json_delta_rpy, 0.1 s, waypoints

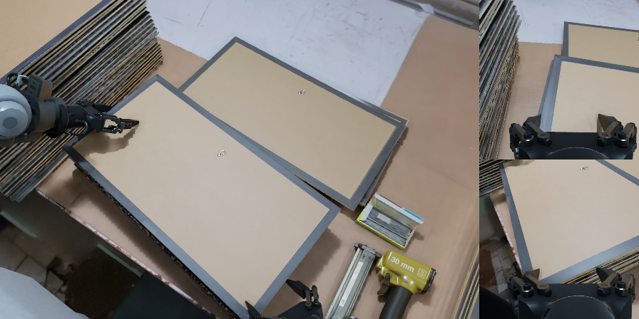R 288 -197 115, 22 68 -70, 86 -47 -19, 89. L 454 305 123, 70 -13 -70, -4 -99 14, 89. Camera 178 -203 823, 41 25 -88, 54 -84 0

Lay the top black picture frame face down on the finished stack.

{"right": {"position": {"x": -3.5, "y": 11.8, "z": 19.2}, "rotation": {"roll": 1.0, "pitch": -0.8, "yaw": 1.5}}, "left": {"position": {"x": -3.6, "y": -11.8, "z": 13.0}, "rotation": {"roll": -1.2, "pitch": -0.4, "yaw": -1.4}}}
